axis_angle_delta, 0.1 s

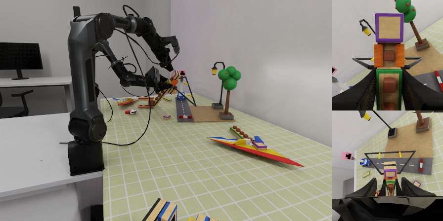R 374 -3 279, 65 38 -66, -14 -79 -60, 48. L 396 60 180, 99 -7 -14, -13 -81 -57, 31. Camera 32 -842 319, 35 89 -28, 93 -36 1

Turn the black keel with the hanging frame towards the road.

right position: -4.0 -2.2 2.0; rotation: 0.48 0.83 0.28 11.0; gripper: 4.7
left position: -1.3 -0.6 1.5; rotation: 0.29 -0.57 -0.77 6.6; gripper: 0.0
